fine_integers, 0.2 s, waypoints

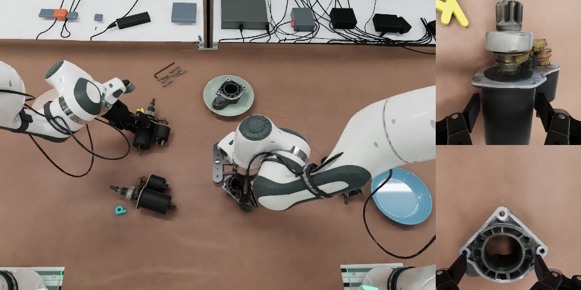R 317 -109 60, 0 0 -100, 100 -2 0, 88. L 525 229 44, -2 -50 -87, -17 -85 49, 69. Camera -2 -4 951, 46 -3 -89, -1 -100 3
31681,-10887,6003,-22408,-22013,41,8766,52480,22887,4400,26109,-2296,345,6910

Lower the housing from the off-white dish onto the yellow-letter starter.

32105,-10262,4722,-22414,-21959,43,8820,54971,21981,3539,26022,-2346,552,6929
